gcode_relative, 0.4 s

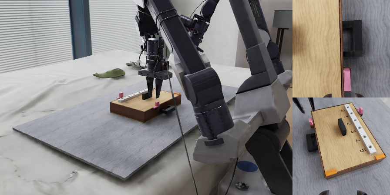R 296 -142 179, 18 47 -87, 93 -36 -1, 31. L 276 108 115, 0 0 -100, -100 6 0, 25. Camera -256 941 436, 54 -78 -32, -82 -57 0

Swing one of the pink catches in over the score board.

T1 G91 G1 X0.0 Y0.0 Z0.0 A0.0 B0.0 C0.0 S31.4
T2 G91 G1 X-2.3 Y-11.2 Z-23.7 A0.4 B-0.1 C0.5 S25.0
